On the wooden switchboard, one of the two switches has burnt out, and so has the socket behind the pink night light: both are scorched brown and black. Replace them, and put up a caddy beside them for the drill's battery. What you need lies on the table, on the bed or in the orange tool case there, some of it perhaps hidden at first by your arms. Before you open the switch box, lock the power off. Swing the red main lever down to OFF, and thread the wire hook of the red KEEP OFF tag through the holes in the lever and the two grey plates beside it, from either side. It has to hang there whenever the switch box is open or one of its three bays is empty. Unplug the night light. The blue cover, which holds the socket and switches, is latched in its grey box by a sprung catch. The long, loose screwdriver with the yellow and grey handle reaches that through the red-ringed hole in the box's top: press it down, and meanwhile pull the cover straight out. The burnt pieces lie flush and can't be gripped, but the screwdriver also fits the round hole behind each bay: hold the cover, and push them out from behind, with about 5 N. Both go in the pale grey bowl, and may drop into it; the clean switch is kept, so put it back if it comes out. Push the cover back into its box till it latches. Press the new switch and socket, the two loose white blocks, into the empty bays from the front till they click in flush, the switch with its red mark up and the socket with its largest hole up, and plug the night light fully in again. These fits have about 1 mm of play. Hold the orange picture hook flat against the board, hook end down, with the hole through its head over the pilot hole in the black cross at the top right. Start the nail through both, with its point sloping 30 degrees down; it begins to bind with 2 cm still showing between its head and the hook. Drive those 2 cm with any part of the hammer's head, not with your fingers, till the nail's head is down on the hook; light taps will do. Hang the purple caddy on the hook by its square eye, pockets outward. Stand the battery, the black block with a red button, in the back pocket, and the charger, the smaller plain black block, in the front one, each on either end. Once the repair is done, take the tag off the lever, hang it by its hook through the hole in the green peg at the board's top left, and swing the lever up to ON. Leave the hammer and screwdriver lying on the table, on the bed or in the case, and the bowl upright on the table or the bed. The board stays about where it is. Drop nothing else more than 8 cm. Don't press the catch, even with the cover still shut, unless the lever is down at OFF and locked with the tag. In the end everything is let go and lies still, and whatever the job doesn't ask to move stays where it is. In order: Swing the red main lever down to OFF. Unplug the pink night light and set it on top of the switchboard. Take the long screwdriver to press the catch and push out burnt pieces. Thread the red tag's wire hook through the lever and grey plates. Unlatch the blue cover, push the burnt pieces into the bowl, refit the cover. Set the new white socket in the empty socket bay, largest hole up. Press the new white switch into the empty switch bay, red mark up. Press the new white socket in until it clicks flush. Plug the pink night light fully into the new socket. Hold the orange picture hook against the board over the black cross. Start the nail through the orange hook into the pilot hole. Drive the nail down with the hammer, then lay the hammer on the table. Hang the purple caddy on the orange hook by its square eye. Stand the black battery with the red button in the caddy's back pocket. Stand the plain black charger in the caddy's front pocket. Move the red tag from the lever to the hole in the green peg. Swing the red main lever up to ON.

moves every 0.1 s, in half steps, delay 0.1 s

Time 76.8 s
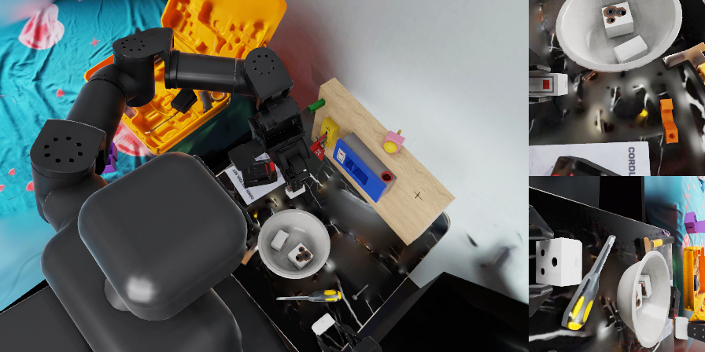C563 R534767289447550569579500561043e551678197 L518749371522591466454541579021e432678399

L510482496475472490490
L510484496473472491490
L511484495472472489490
L510484496472472489490
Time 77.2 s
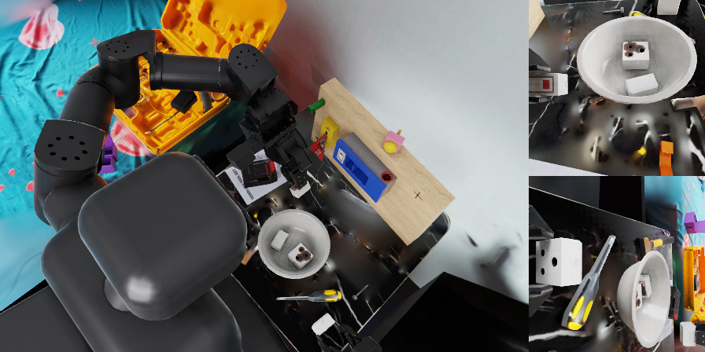C563 R534767289447550569579500561043e551678197 L520746371537581455444558559021e424680399

L507484496473474491490
L509484495473474491490
L510486496475472490490
L510486496475472490490
